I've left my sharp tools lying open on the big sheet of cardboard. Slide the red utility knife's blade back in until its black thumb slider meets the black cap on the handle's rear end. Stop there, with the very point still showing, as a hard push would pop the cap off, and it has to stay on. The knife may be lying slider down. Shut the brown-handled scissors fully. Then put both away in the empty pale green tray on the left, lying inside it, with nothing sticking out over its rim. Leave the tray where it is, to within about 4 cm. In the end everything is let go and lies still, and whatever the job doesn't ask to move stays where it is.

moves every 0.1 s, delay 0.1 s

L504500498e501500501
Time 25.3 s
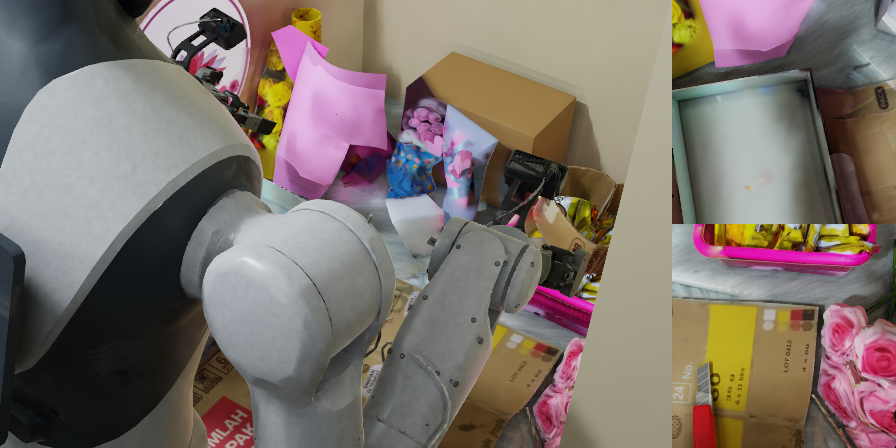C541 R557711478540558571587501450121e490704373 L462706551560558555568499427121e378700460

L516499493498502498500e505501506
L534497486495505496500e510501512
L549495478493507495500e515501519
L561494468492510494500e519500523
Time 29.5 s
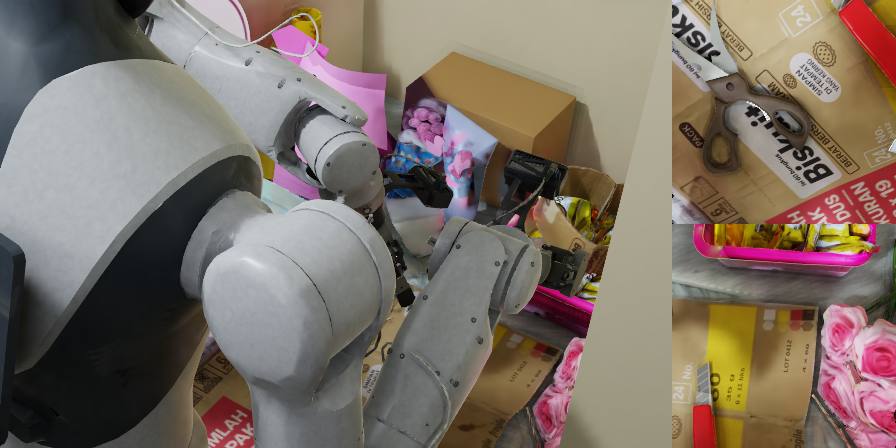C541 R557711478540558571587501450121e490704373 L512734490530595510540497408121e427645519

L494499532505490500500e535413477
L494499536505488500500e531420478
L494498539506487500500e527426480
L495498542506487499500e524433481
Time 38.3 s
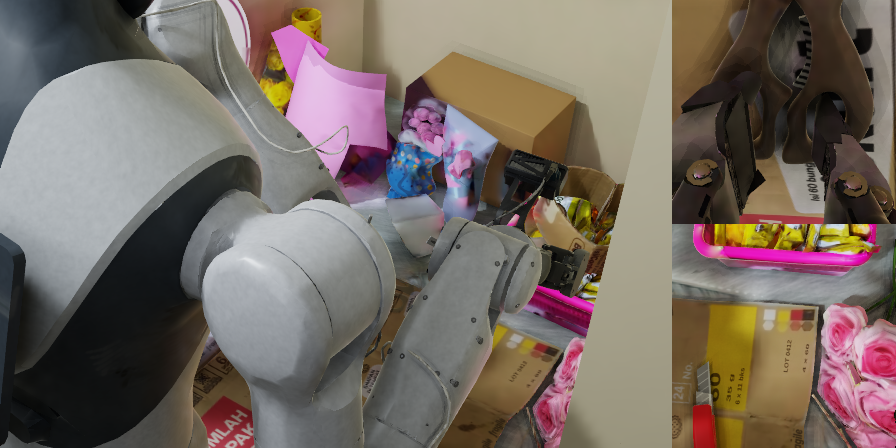C541 R557711478540558571587501450121e490704373 L483773486493600507576509436023e444646503

L500500500499500500488
hold
hold
hold
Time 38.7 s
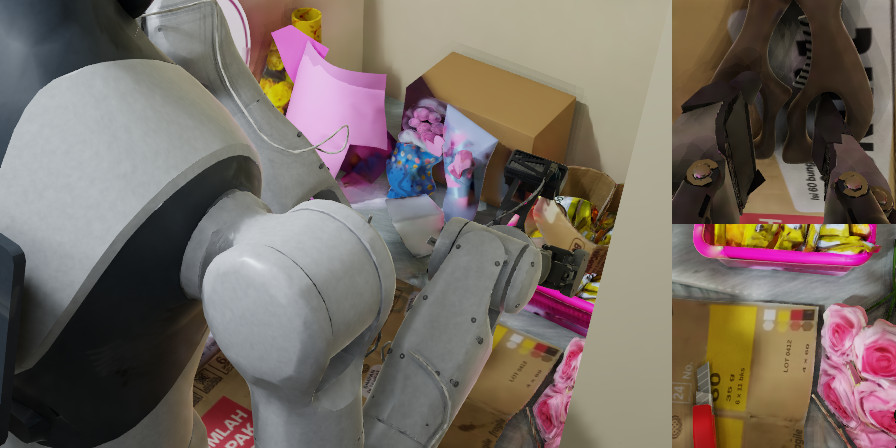C541 R557711478540558571587501450121e490704373 L483773486493600506576509436023e444646503

hold
L500500500500500500514
L500500500500500500506
hold
hold
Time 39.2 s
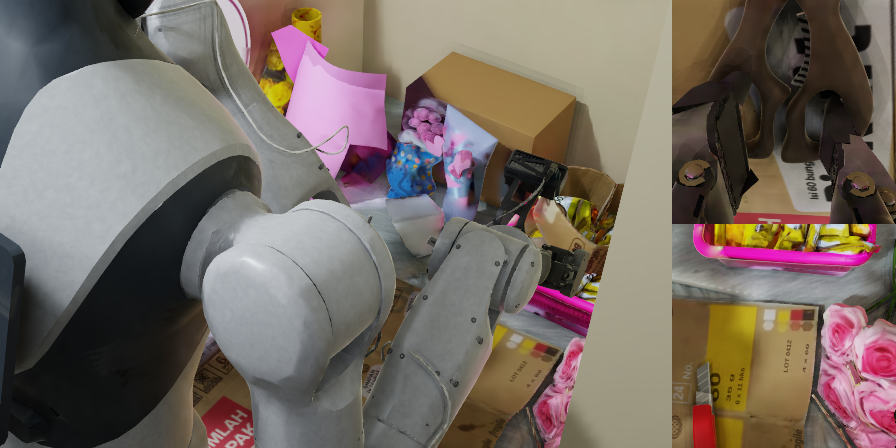C541 R557711478540558571587501450121e490704373 L483773486493600506576509436031e444646503

hold
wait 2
L500493501
L500486501
L505473499
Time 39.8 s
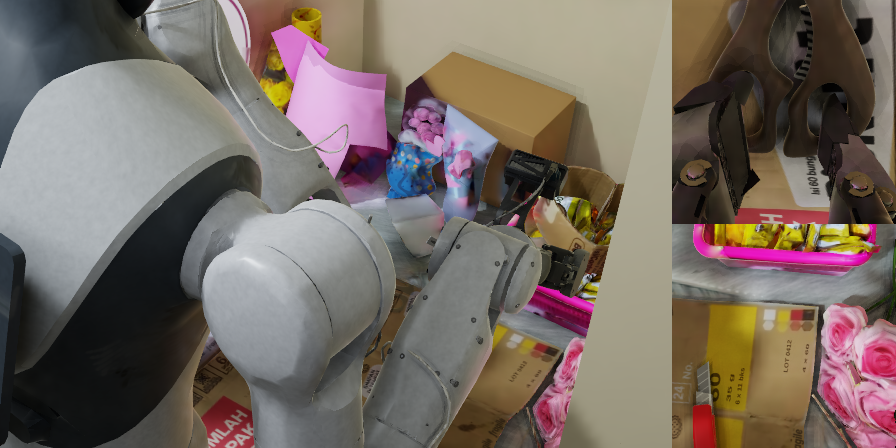C541 R557711478540558571587501450121e490704373 L483771485493600506576509436029e444644504

L510463497500499499500
L522474490498496496506
L530490485497493494506
L525499485498494495505
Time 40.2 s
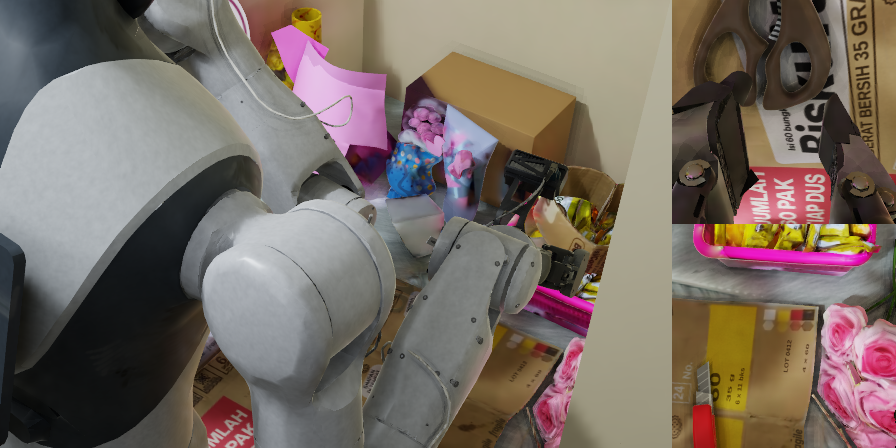C541 R557711478540558571587501450121e490704373 L489761483496600504579506439032e444638505

L525501483497494496508e508506487
L529502482497493496507e509508485
L529501484498494496500
L528502482497494495507
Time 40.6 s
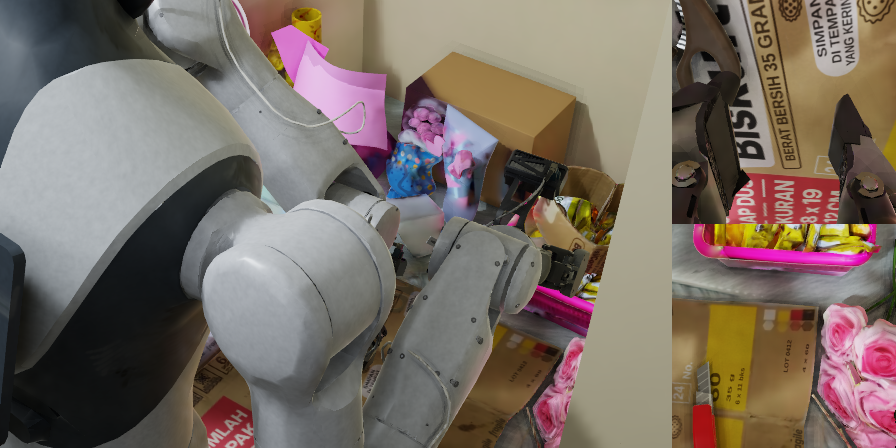C541 R557711478540558571587501450121e490704373 L500761477502600500585499447041e447641500

L529502482497494495507
L527502482497494496505
L517501488498496498500
L513501491498497498507
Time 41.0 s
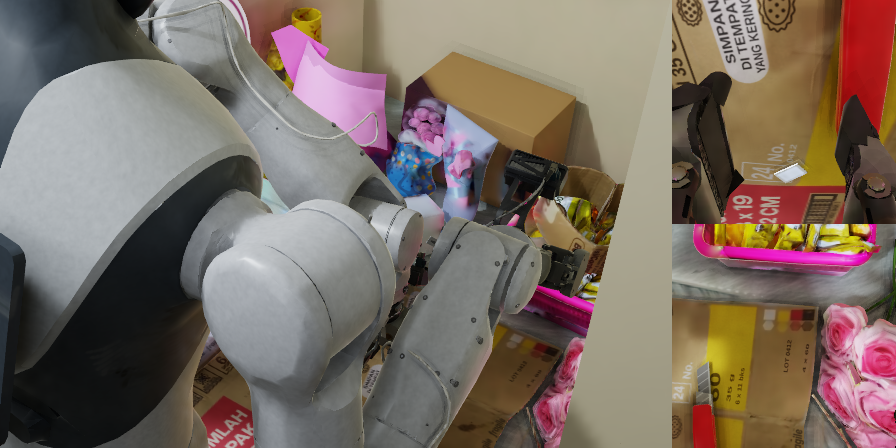C541 R557711478540558571587501450121e490704373 L511762471508600497588492454047e449646495

L513501492498497498507
L513501490498497498505
L511501491499497498500
L509501493
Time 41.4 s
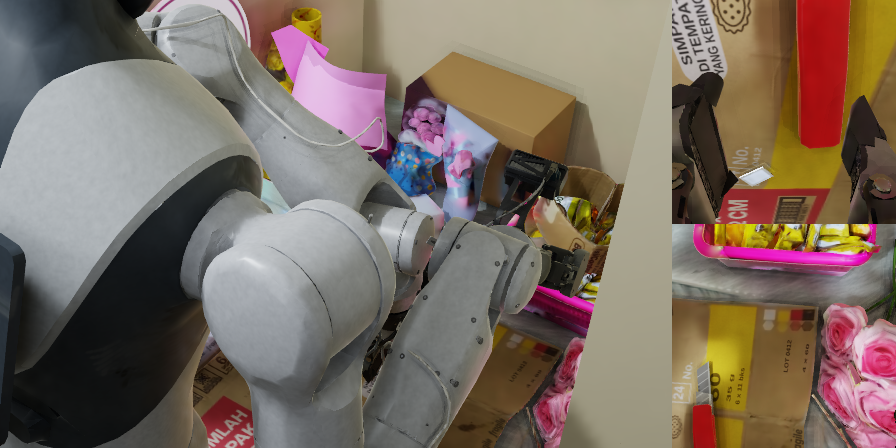C541 R557711478540558571587501450121e490704373 L516762468511599496590488458054e450648492

L507500494499499499500
L506500495499499499500e498507498
L506501496499498499500e498508499
L506501496498497499500
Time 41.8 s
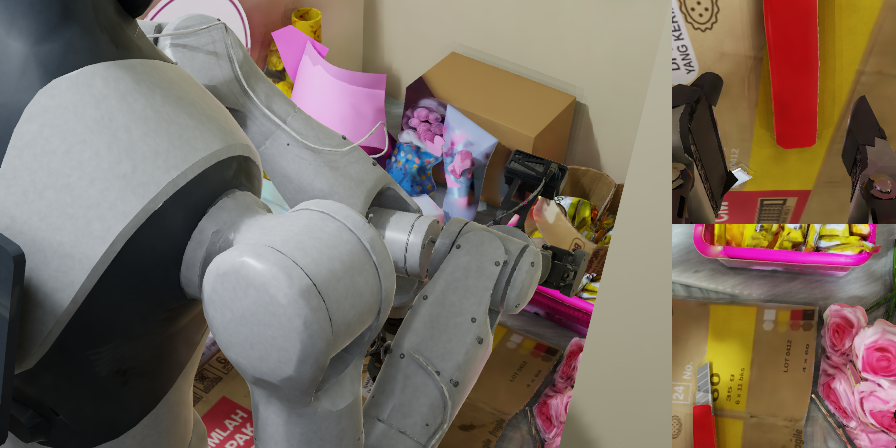C541 R557711478540558571587501450121e490704373 L519762466513599495590487459054e451650490

L505501497
L503500497
L501500497
hold
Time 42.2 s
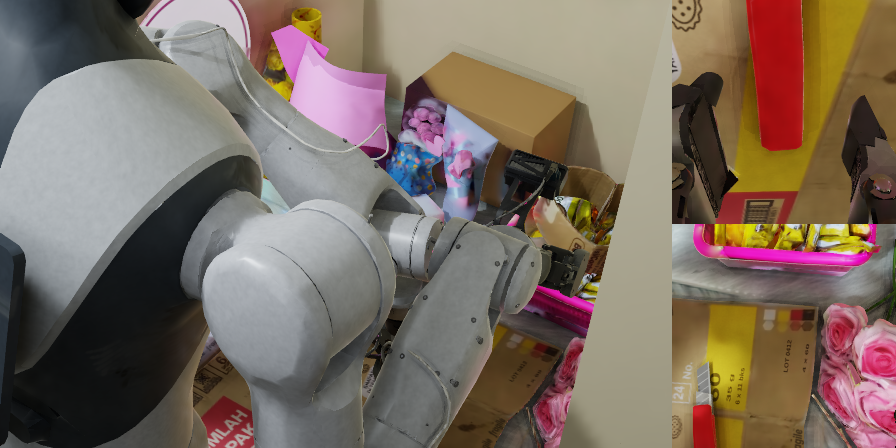C541 R557711478540558571587501450121e490704373 L520762465514599495591485461054e451652489

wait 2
L500508499500500500494
L500515500500500500494
L499518500
L499516500
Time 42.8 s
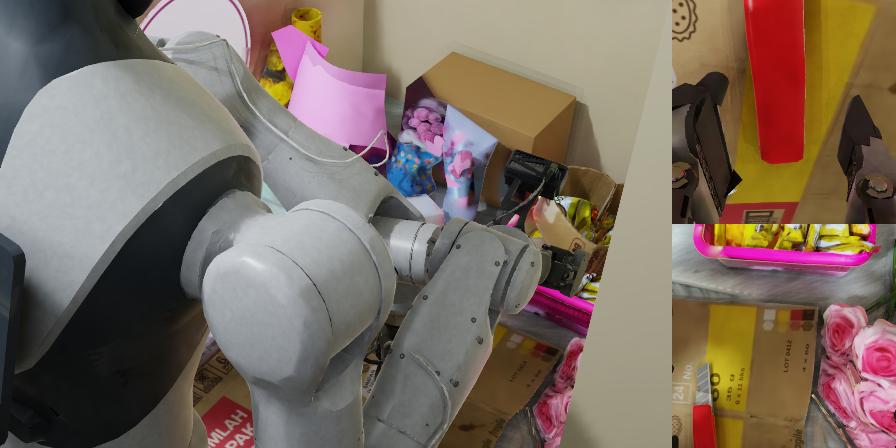C541 R557711478540558571587501450121e490704373 L521766465514599494591485461049e451654487

L499512500
L499509500
L500504500500500500466
L500502500500500500466
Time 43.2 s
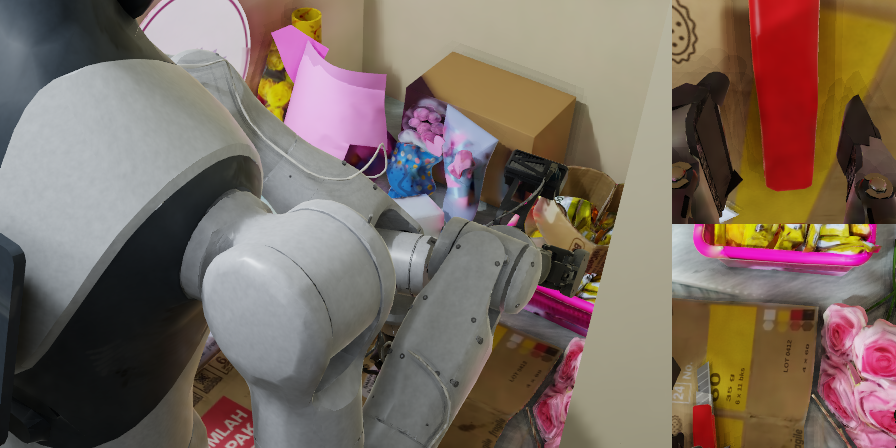C541 R557711478540558571587501450121e490704373 L520770465513599494591485461043e451658484

L501500500500500500478
L500500500500500500489
L500500500500500500489
L500501500500500500489
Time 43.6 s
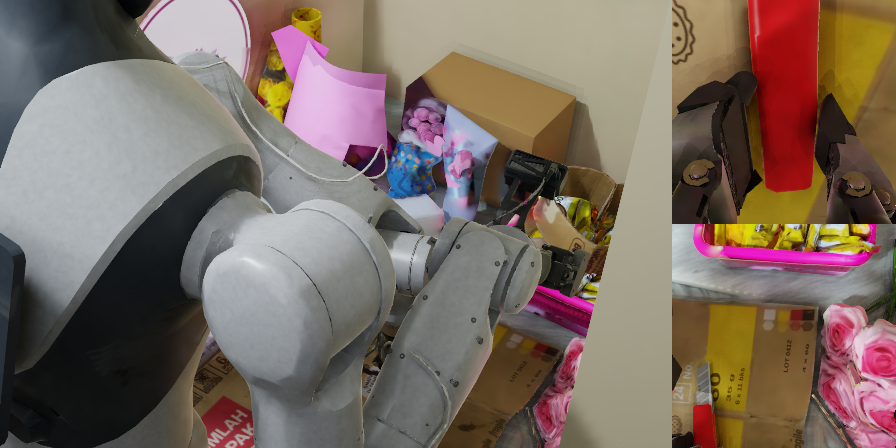C541 R557711478540558571587501450121e490704373 L521770465513599494591485461027e451658484

L500497501
L500492501
L500472501e497484523
L501455502e497473532
L505466500
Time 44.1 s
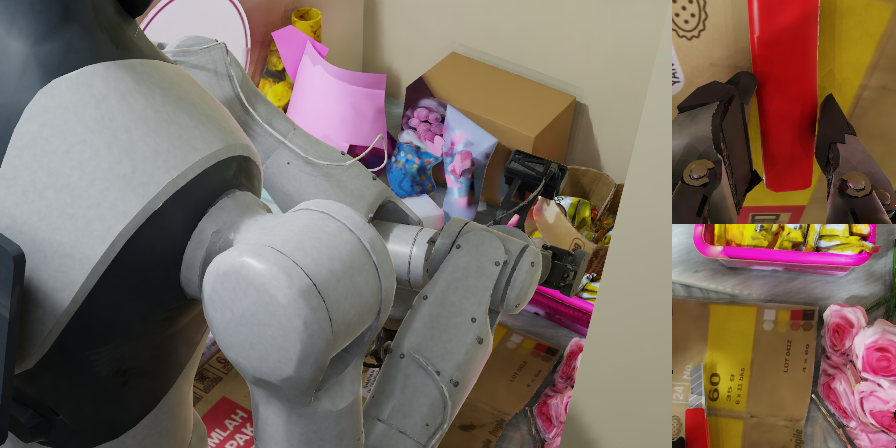C541 R557711478540558571587501450121e490704373 L519764465512599495591487461027e450655488

L504487501
hold
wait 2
R494499498505498500492 L492490510499501499490
R488497495509496500492 L485480518498503498490
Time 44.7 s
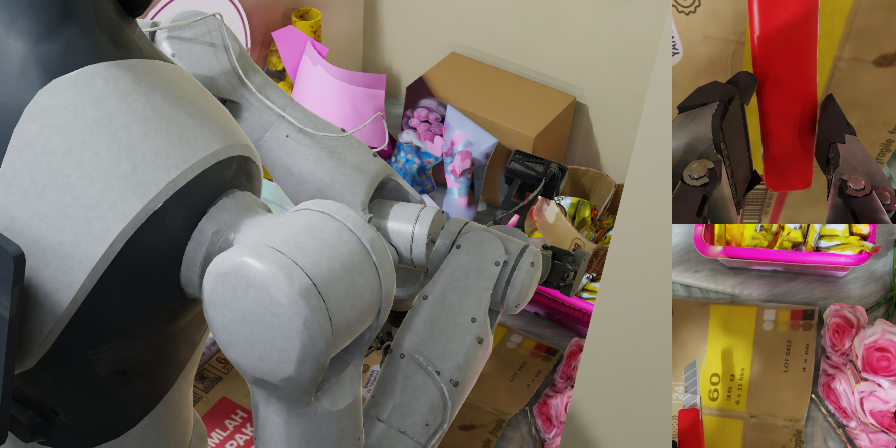C541 R557710478540557572587502451120e489704372 L520758465513599494591485461027e449650494

R486500491510495501494 L483475524497503497490
R490501493506497501500 L489482516498502498490
R491502492506498500492 L488483515498501498490
R487497494510496500492 L485479516497502498490e488470521
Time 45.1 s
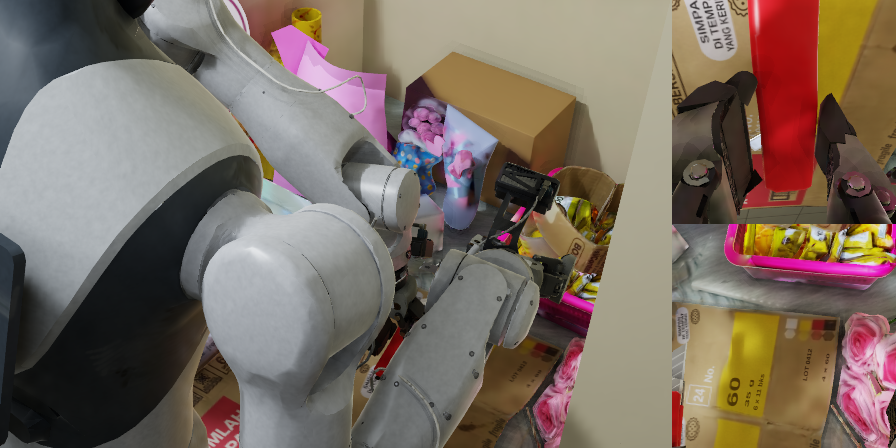C541 R552709476535548581590508456112e484703365 L513750472516598490589481459027e443642505

R485501491510495501495 L483476523497503498490e485465522
R490501493506497501500 L488483519
R490502494506498501492 L489482517499502498490
R487498495510496500492 L487477516497503498490
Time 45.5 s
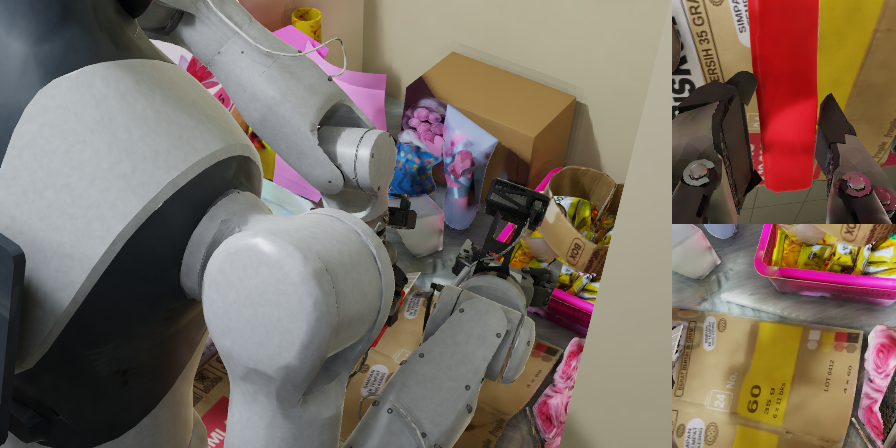C541 R547708474530537588592513463105e478700359 L508742479518597486587477456027e437632513

R485501493510495500494 L486473523497502497490
R491504494505497501500 L492483515
R487503495508496501492 L493482512495504497490e485482509
R480498496514494500492 L493475512491509494490e479480512
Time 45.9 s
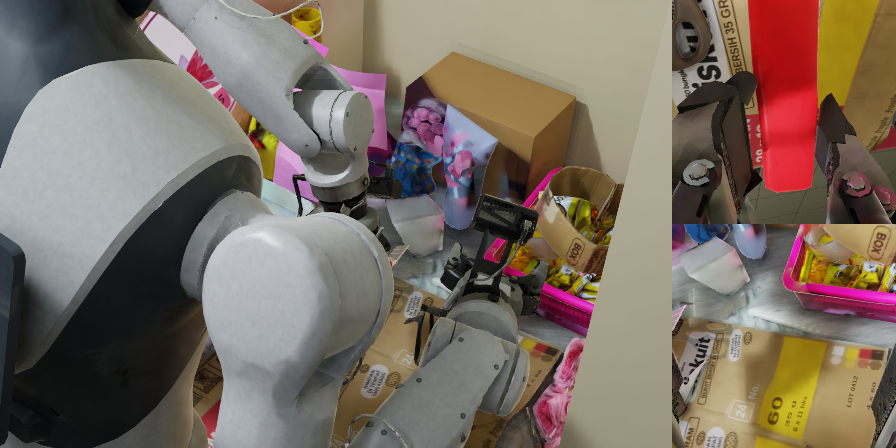C541 R542706472524524594594517471097e474698354 L503734484521596480584472454027e429624519

R472503497515493502492 L495472520490510492490
R467504500516493502495 L497474516488510491490
R464504505515493501495 L499476514488509492490
R464505508514493502500 L500476515490509492490
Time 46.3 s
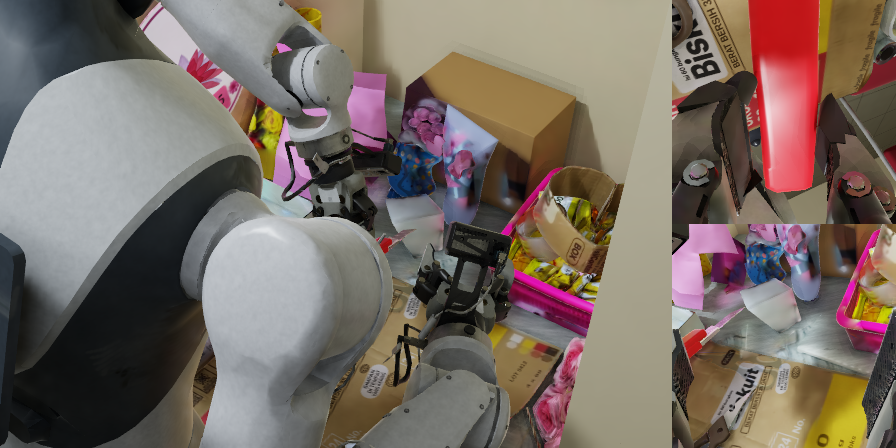C541 R531705472514501599596523486088e469695351 L501723488528588461572454448027e421619523

R475503507510495502500 L501484511493506494490
R476504508509495501500 L502484510493505495490
R470500511513494500500e507503502 L502480508490508493490
R475502510510495501500e510503500 L502484509493506494490
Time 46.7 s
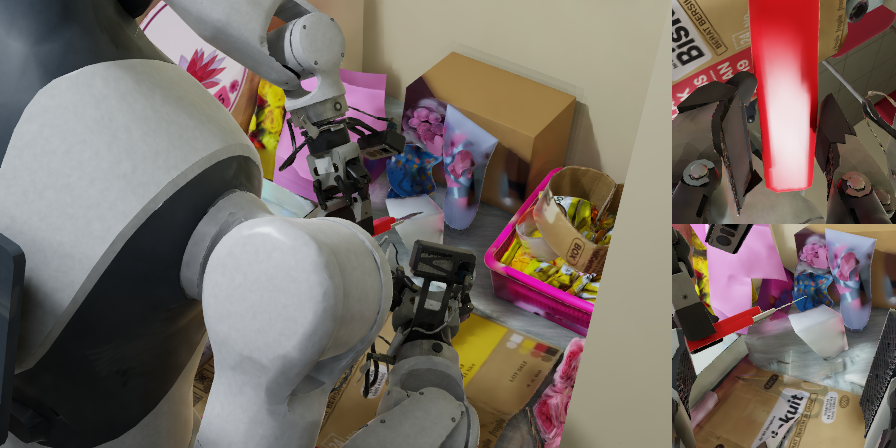C541 R519705475506484598597525498086e467695352 L501715491530579446561441447027e417619525

R474503510509494501495 L502484509493506495490
R470500512513494500495 L502479507490509493490
R475501511510495500500 L503484509493505494490
R479499513510495501500e517508510 L502485509492505495490
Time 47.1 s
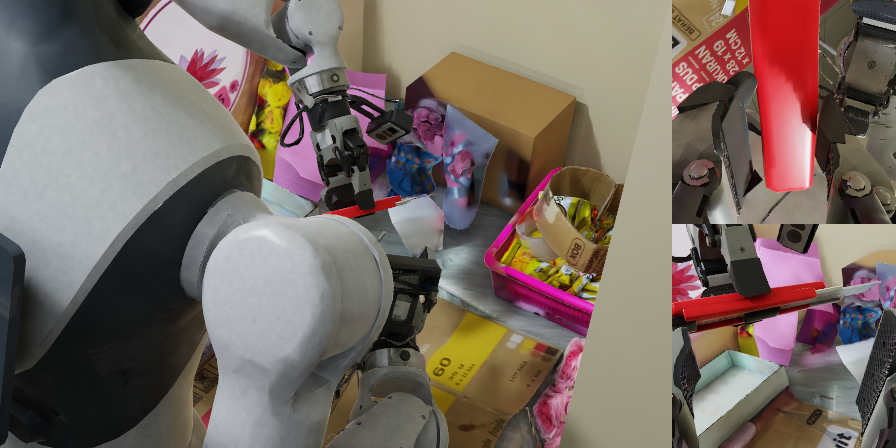C541 R508705479499468595596525510082e471697355 L502707494531569435549429449027e416622526

R480495515512494500500e522510513 L501482507490508494490
R481498514510494499500 L503485508493506495490
R489495514508496500500 L503489505494504496490
R494494514506497500500 L503490503495504496490
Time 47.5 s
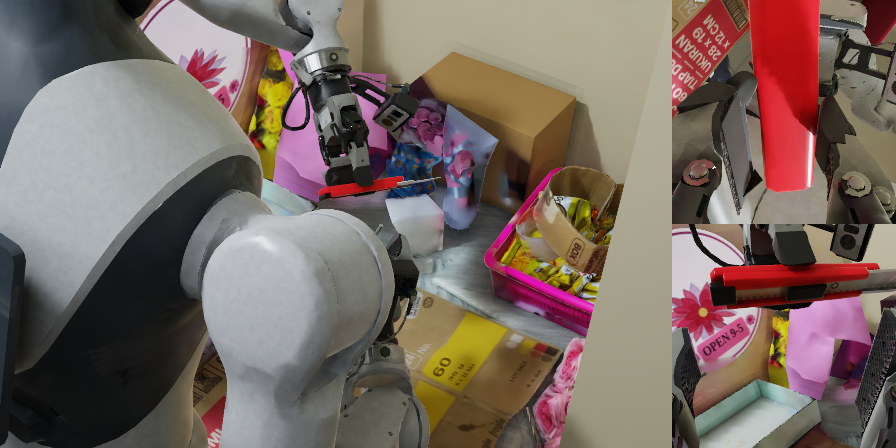C541 R501703483493454589595523520082e476700360 L501700497529559425539421453027e416626526

R496493512505497500500e514505512 L502493503496503497490
R497494510504497500500e514504509 L502493501497503498490
R497496508503498499500 L501495501497502498490
R498497506503499500500 L501495501497502498490
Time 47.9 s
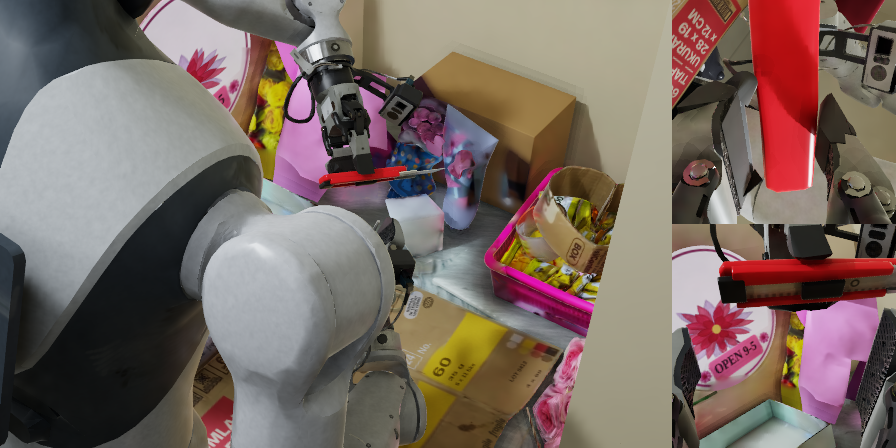C541 R499700487489448585594522525082e480702365 L502697498528554420533417455027e418628526

R498497506503499500500 L501496501498502499490
R497496507503498500500 L502496501498501498490
R497496507503498500500e511502507 L502495501498501498490
R499498504e510501503 L500497500
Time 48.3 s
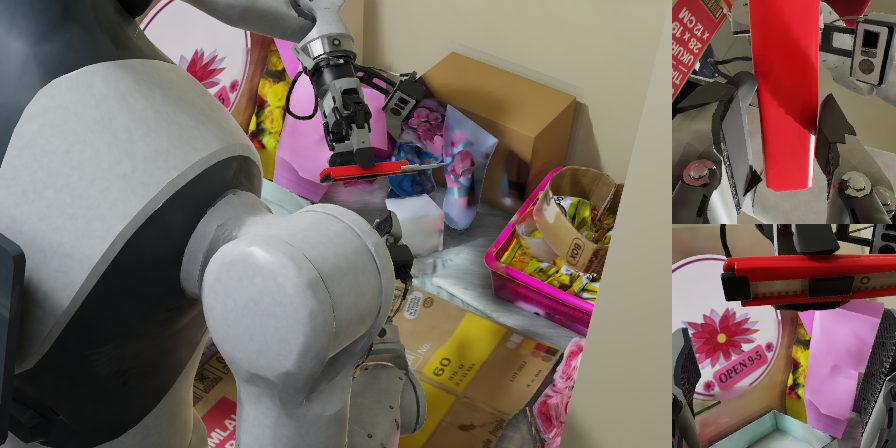C541 R498699490488445582594521528082e481703368 L502695499527551418530415457027e419630525

hold
hold
hold
hold
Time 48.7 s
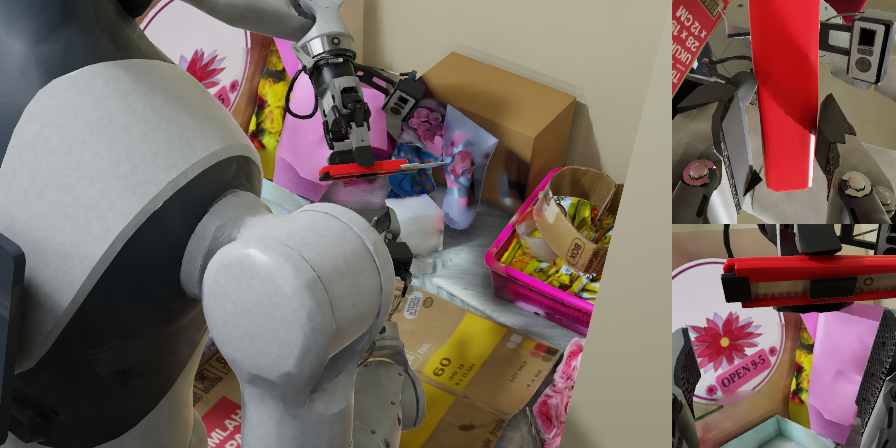C541 R497699490487444582593521529082e483704369 L502695499527550418530415457027e419630525

R501494510501500501506
R501488519501500502506
R499485521501499501505
R498486518
R498489511
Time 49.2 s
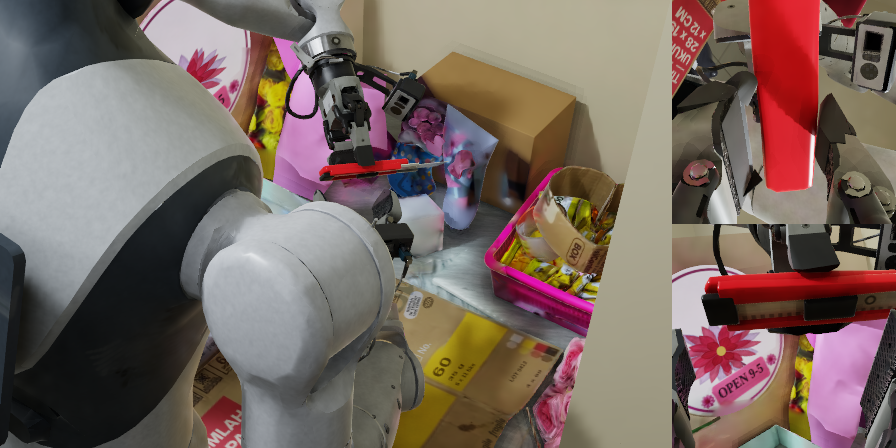C541 R497696497488444582593522529087e483705373 L502695499527550418530414458027e419630525

R499492506
R499496504
R499496504e505500500
R499497502e505500499
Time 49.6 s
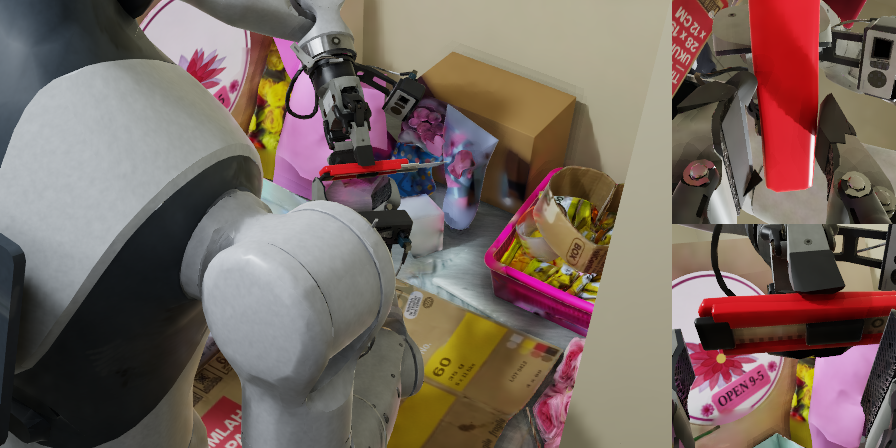C541 R497693499488443581593522530087e483705375 L502695499527550418530414458027e419630525

hold
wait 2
R499499501
R499498502
R500498501
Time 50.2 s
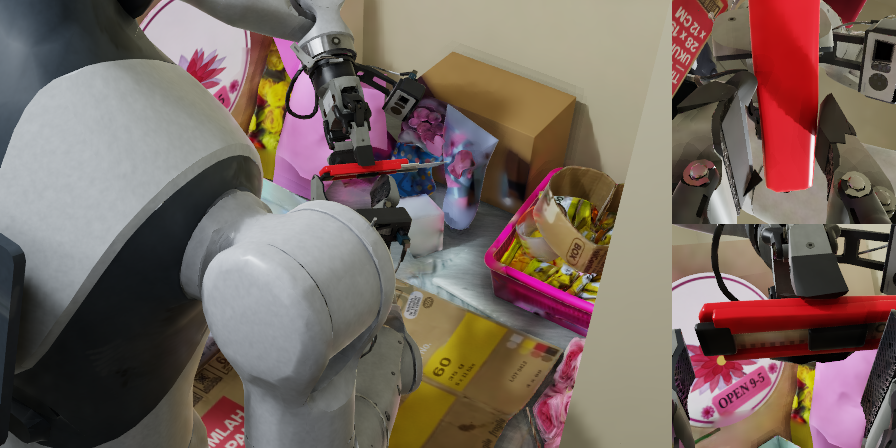C541 R497693499487443581593522530087e484705375 L502695499527550418530414458027e419630525

R500499501
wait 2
R500500499500501500493
R500501498500501501493
R499501497500501501488
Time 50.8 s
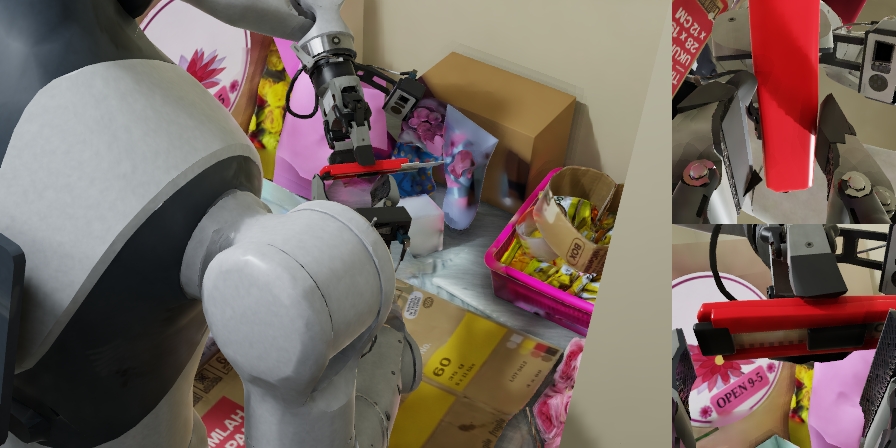C541 R497693500488443582593522529084e484705375 L502695499527550418530414458027e419630525

R499501497500501501491
R497501497499501501487
R496501497499501501491
R495500497499501501486
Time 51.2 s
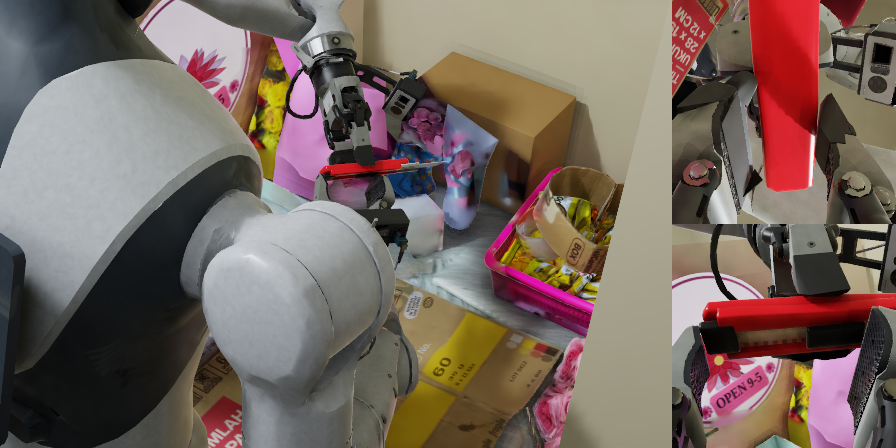C541 R497693499489444582593523528071e483705374 L502695499527550418530414458027e419630525

R495500497500501502489
R495500497500502502485
R495500498499502502489
R494500498499502502485
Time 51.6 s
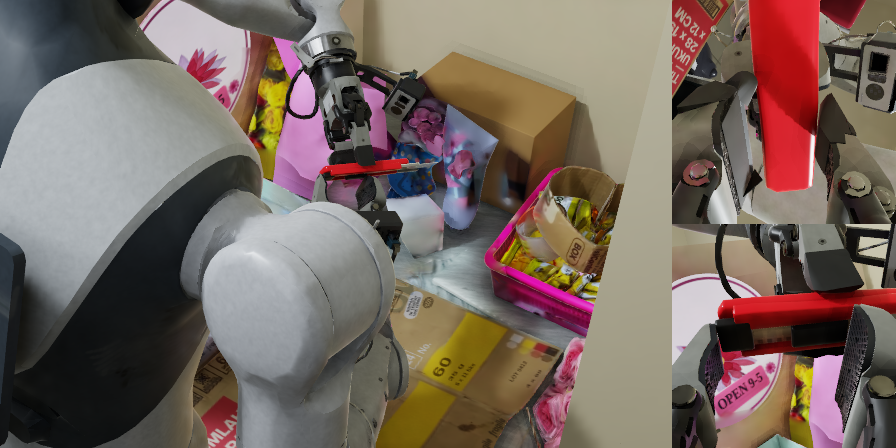C541 R495693498492444583593525526057e481704372 L502695499527550418530414458027e419630525

R495500497499503502489
R495500498499502502485
R496500498499502502489
R497500499500501501492
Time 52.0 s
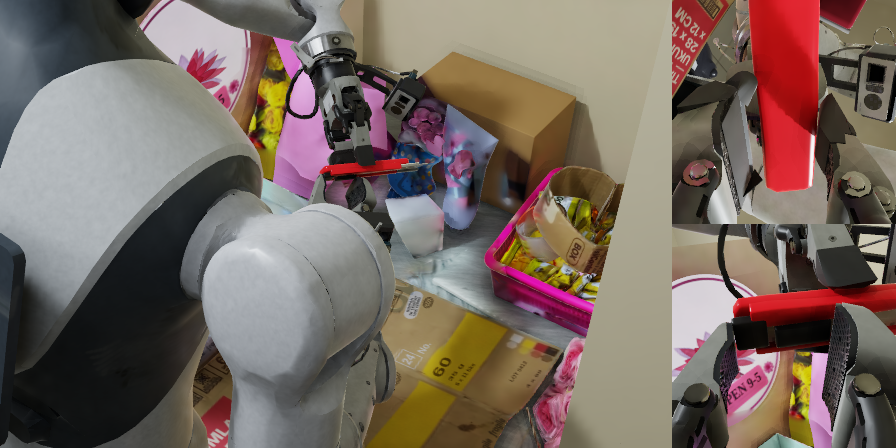C541 R493693497496445584594527522042e478704370 L502695499527550418530414458027e419630525

hold
hold
hold
R499500500500500500514
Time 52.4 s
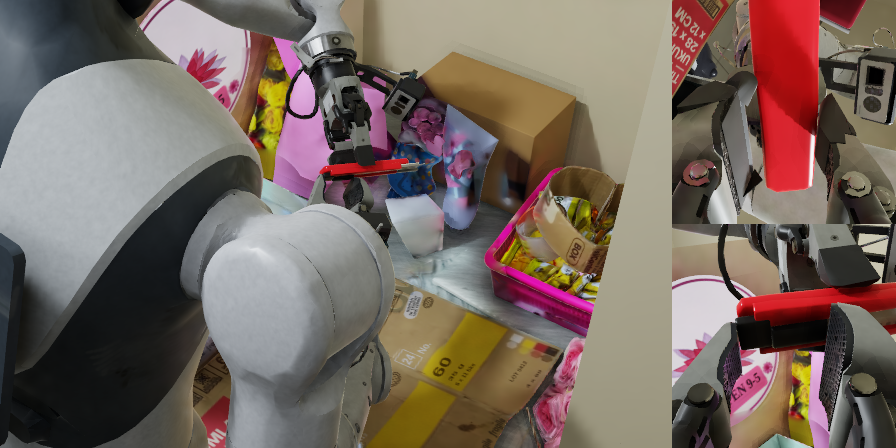C541 R493693497497445584594527522040e477704370 L502695499527550418530414458027e419630525

R499500500500500500511
R500500500500500500507
hold
hold
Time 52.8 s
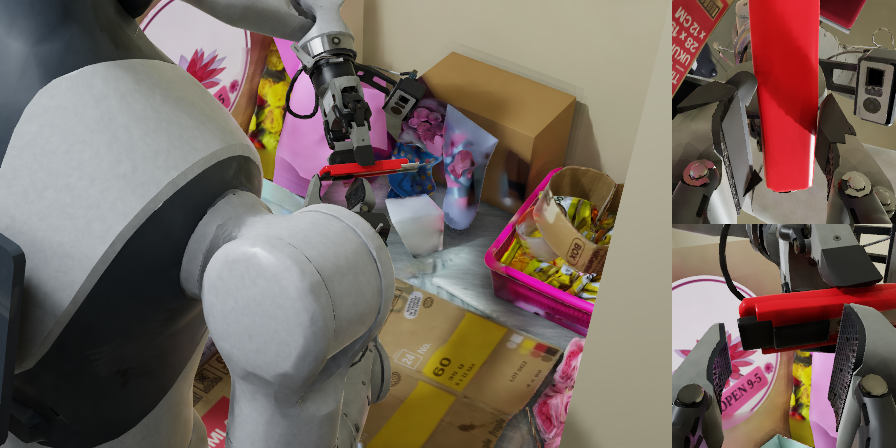C541 R493693497497445584594527522051e477704370 L502695499527550418530414458027e419630525

hold
R504509488
R507518476
R507521477
R510516485494501500506 L492509510505499503490
R515511490490503500506 L483518519510498505490
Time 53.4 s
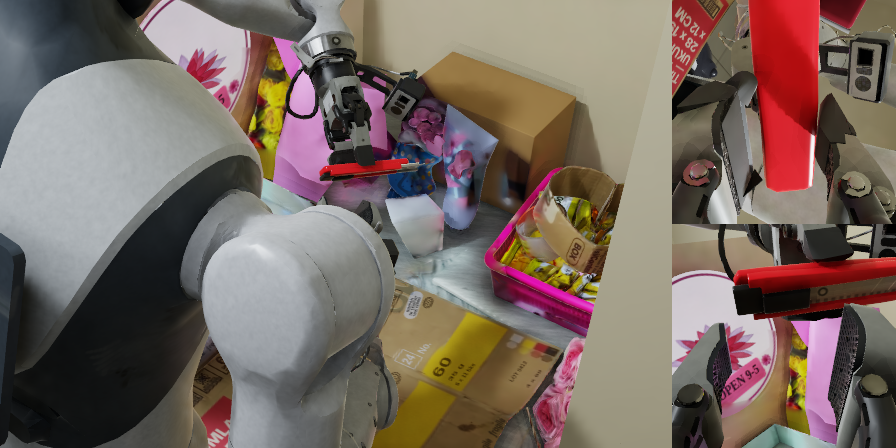C541 R496698490497446584594528521051e478702365 L501696499527551418530415457027e418630525

R516507490490504500500 L481518522511498505490
R518505491490504499508 L480517521511498505490
R521505493488505499507 L480519522512497506490
R521503494489505499505 L480518521511497506490
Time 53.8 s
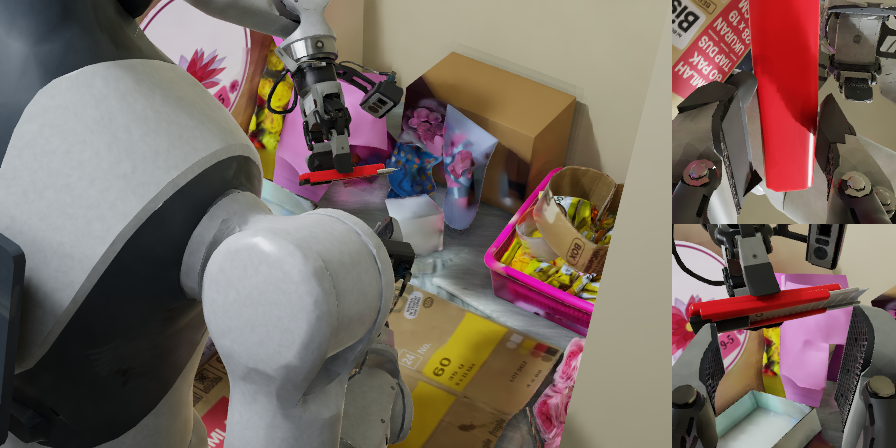C541 R502701488501459591595530512060e477700359 L494704507524565428538426445027e414626527

R520502495489504500509 L480517521511498506490
R521503495488504500508 L479519522512497506490
R520501495489504499505 L481518521511497505490
R520502495489505499508 L480517521511498505490
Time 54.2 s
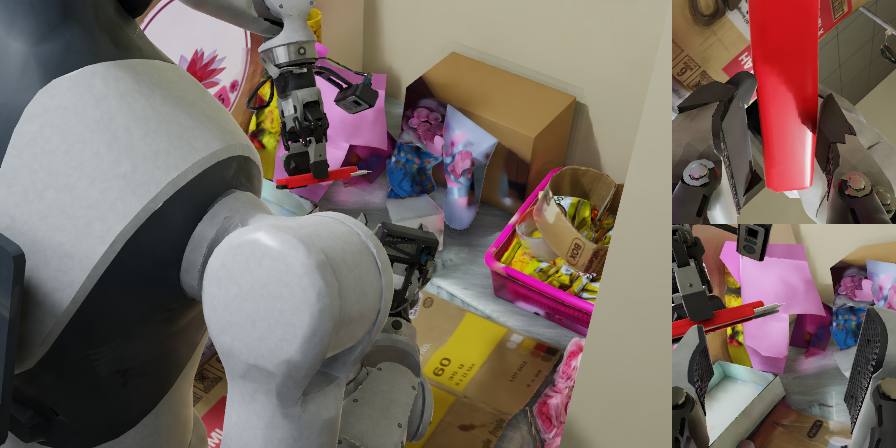C541 R511703486507475597595530501069e476698354 L485712516520578441547439436027e411621528

R522502494488505499508 L480518522512498506490
R520502494489504500505 L480517521511497506490
R520501495489504499509 L480518520511497505490
R521503495488505499508 L479519522512498506490
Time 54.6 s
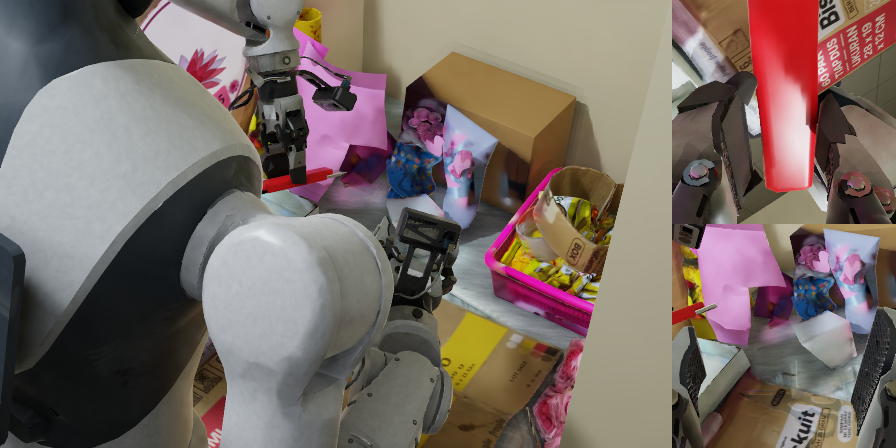C541 R519704485513492599595529489078e476697351 L477720524515588455554455429027e408618528

R521501495490505499505 L480518520511498506490
R520501495490504500508 L481518521511498505490
R521502496488504500508 L480519521512498506490
R521499497489504499506 L480517520511497506490
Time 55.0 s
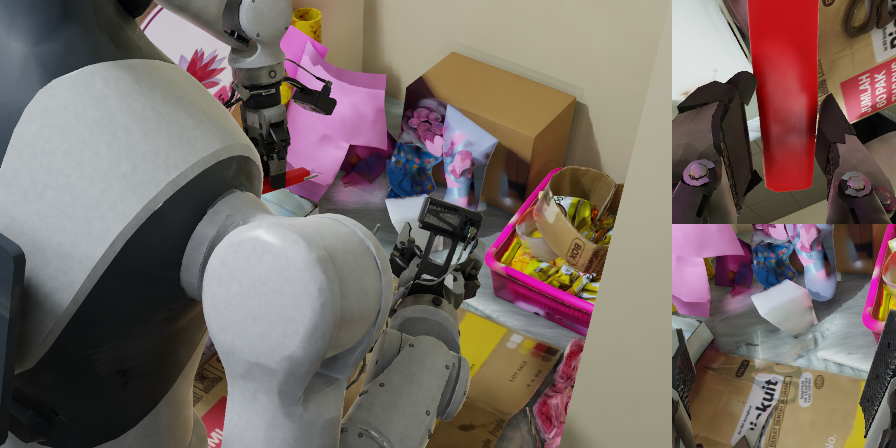C541 R527707483520509598594526479088e478697351 L468728533508595471560472425027e407617528

R521498497490504499509 L481517519511498505490
R523499496489505499508 L479519522512498506490
R521498497490504499505 L480518519511498506490
R521498497490504498508 L480519519511498506490
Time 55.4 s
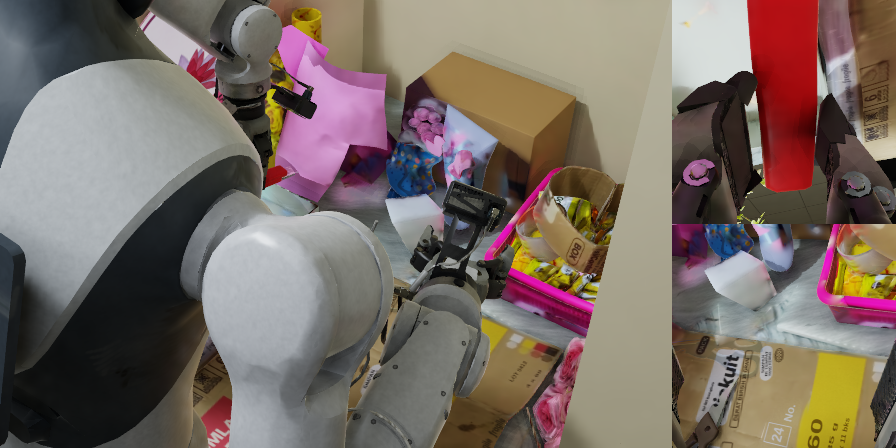C541 R536708481526525593593521469098e481698353 L460735542501599488564490424027e408617528

R523499496489504498508 L479521519511498506490
R522499497489504499505 L480520518511498506490
R523498497489505499508 L480521518511498506490
R523498497489505499508 L480522518512498507490
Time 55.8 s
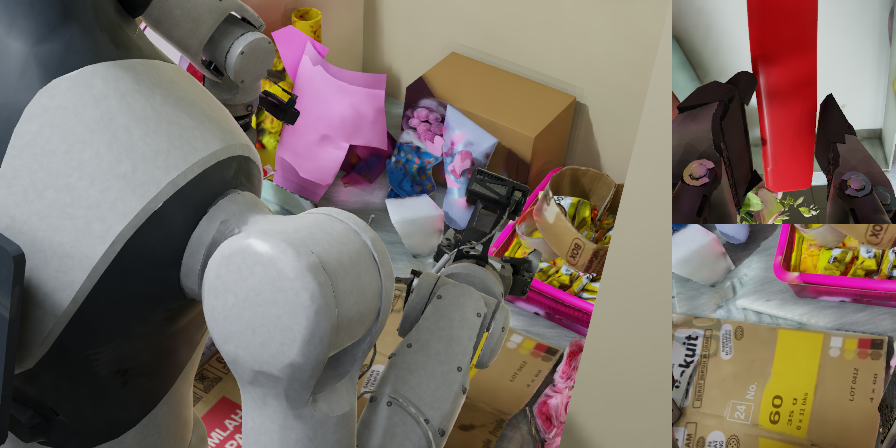C541 R544710480532541586591514460107e487700357 L452743551492600504567508426027e410619528

R521498498490504498505 L481521517511498506490
R522498498489504498509 L488526511506499503490
R524501497487504499508 L492532508503499502490
R521499498490504499505 L494528504
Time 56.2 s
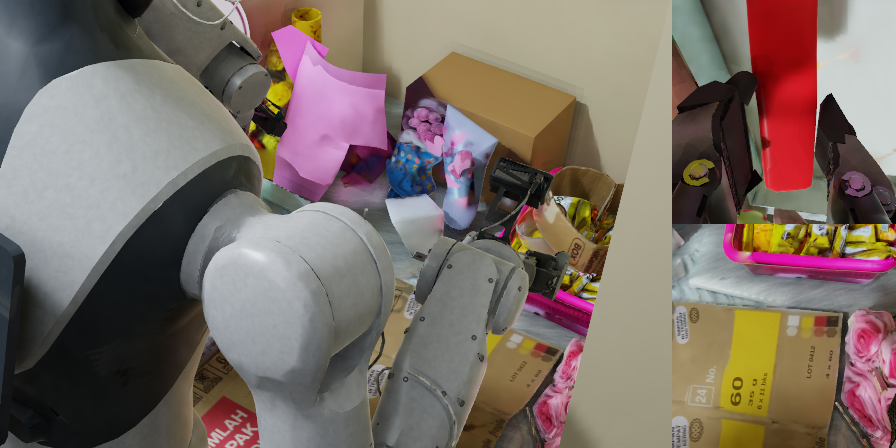C541 R553711478538554575588505452117e494701363 L446753557486598516568521430027e413625527

R512498500496502499500 L497525501
R503499501 L499523501
L500521499
L501516499
